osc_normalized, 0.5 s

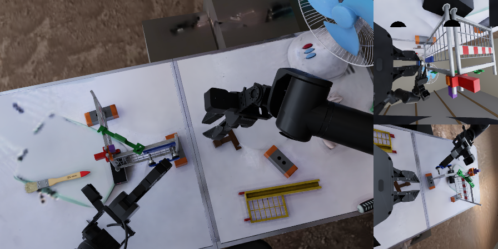R 458 -149 115, 15 45 -88, 96 -28 2, 27. L 395 -6 118, 46 -89 2, -10 -3 99, 14. Camera 150 21 1112, 32 -11 -94, -33 -94 0

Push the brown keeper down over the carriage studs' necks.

[-0.001, 0.002, 0.000, 0.000, 0.000, 0.000, 0.50, 0.005, 0.019, -0.008, -0.061, 0.076, 0.015, 1.00]
